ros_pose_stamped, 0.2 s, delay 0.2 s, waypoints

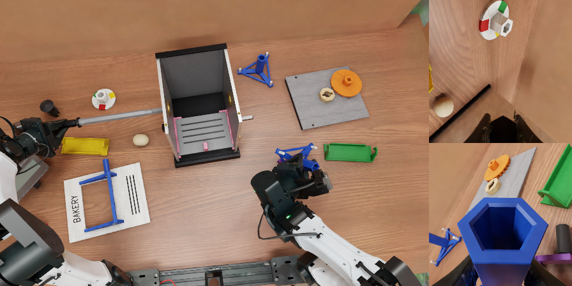R 271 -258 122, 74 -56 -37, -64 -40 -66, 29. L 426 378 160, 68 -46 -58, 67 6 74, 18. Camera 54 -9 947, 34 -2 -94, -9 -100 -1
right_pose: {position: {x: 0.2714, y: -0.2582, z: 0.1215}, orientation: {x: -0.624, y: 0.546, z: -0.558, w: 0.040}}
right_gripper: {position: 0.0285}
left_pose: {position: {x: 0.4261, y: 0.3782, z: 0.1601}, orientation: {x: 0.676, y: 0.577, z: 0.123, w: 0.441}}
left_gripper: {position: 0.0181}

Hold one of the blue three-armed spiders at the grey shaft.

right_pose: {position: {x: 0.2744, y: -0.2208, z: 0.1349}, orientation: {x: -0.624, y: 0.541, z: -0.552, w: 0.119}}
right_gripper: {position: 0.0000}
left_pose: {position: {x: 0.4262, y: 0.3788, z: 0.1590}, orientation: {x: 0.677, y: 0.575, z: 0.125, w: 0.442}}
left_gripper: {position: 0.0000}
